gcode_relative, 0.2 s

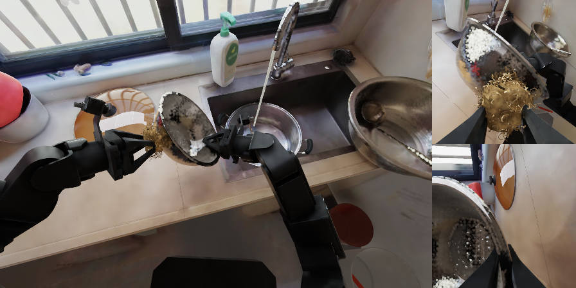R 514 12 325, 27 92 -30, -10 -28 -95, 10. L 435 122 453, 53 -70 -47, -56 -71 43, 37. Camera 247 -35 811, 47 4 -88, 4 -100 -2

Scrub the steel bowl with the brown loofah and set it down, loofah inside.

T1 G91 G1 X0.2 Y0.2 Z2.0 A-0.1 B-0.1 C-0.1 S0.0
T2 G91 G1 X16.5 Y5.6 Z1.5 A-1.2 B4.4 C-4.3 S20.3
